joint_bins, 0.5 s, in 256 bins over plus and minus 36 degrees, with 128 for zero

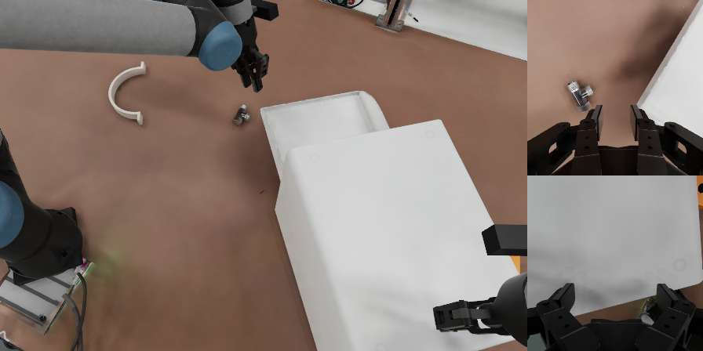R joints -203 -117 117 -88 -90 17, 141 -239 322, -3 -2 -100, 39 -92 1, 85. L joints -167 -71 103 -123 -110 -14, 507 256 148, -18 -29 -94, -30 -90 33, 30. Camera -1 -1 832, 39 18 -90, 41 -91 0

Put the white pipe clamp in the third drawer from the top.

128 128 128 128 128 128 255 191 99 189 96 170 91 89
